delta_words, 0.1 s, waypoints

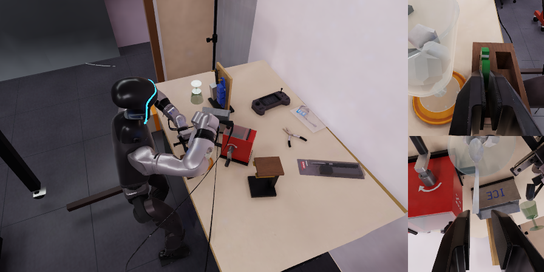R 19 760 646, 19 89 42, -86 -6 51, 22. L -57 892 625, 32 42 -85, -94 -1 -35, 7. Camera 965, 0 77 64, 100 0 0

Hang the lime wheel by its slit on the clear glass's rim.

R left 1 down 1 tipaway 0 close 1 L tipnear 1 tipleft 1 close 1
